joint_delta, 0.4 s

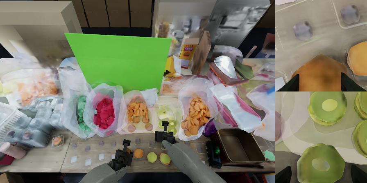R joints 1 -21 36 86 -55 -31 -41, 474 -125 45, 50 -1 -87, -6 -100 -2, 77. L joints -5 40 -51 -101 57 26 -40, 350 132 55, 49 -9 -87, -22 -98 -2, 53. Torso joints -100. Base. Camera 159 59 943, 63 0 -78, 0 -100 0

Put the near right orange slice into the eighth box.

R507507489500513493507501 L501497500508498497502498 B500500500
